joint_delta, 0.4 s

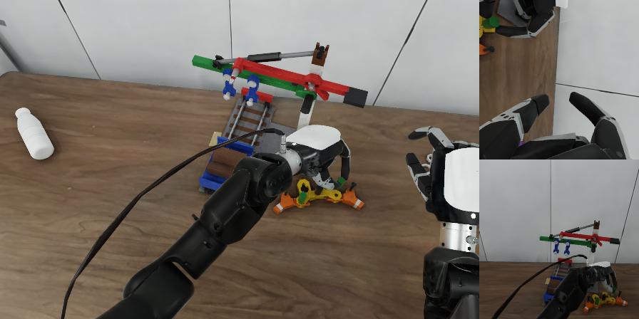R joints -12 -28 -1 -6 -52 5 -4, 529 -305 190, 76 26 -60, 61 6 79, 23, tips -8 134 177, -5 177 172, -12 129 110, -34 125 105, -51 127 109. L joints -51 -16 -18 38 56 16 -38, 503 -204 77, -39 -56 -73, 79 -61 6, 12, tips 50 140 168, 46 173 161, 41 132 105, 62 128 97, 78 128 96. Camera 170 -50 759, 46 6 -88, 12 -99 -1

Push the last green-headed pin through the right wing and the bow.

R500501499500499498501504t500500500i500500500 L499492503528494486519488t500500500
